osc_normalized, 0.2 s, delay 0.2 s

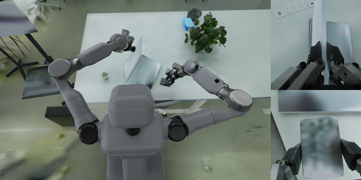R 450 -278 128, 13 40 -90, 95 -31 0, 60. L 640 -27 312, 50 -34 -79, -44 -89 10, 9. Camera -164 -6 1192, 46 -2 -89, -4 -100 0

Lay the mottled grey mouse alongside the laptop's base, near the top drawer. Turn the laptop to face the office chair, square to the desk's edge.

[0.000, 0.000, 0.000, 0.000, 0.000, 0.000, 0.58, 0.002, 0.003, 0.000, 0.000, 0.000, 0.000, 1.00]
